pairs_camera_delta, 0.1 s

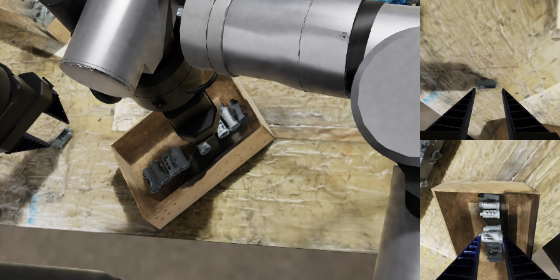R -15 -22 712, 26 25 93, 52 78 -35, 35. L -240 -13 800, 27 24 93, 63 -77 2, 45. Camera 714, -26 -25 -93

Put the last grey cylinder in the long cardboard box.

R: position x=+9 y=+9 z=+27 rotation rx=-0.3 ry=+0.2 rz=-0.1 grip=-35 | L: position x=+4 y=+6 z=+15 rotation rx=-0.2 ry=-0.1 rz=+0.1 grip=-1
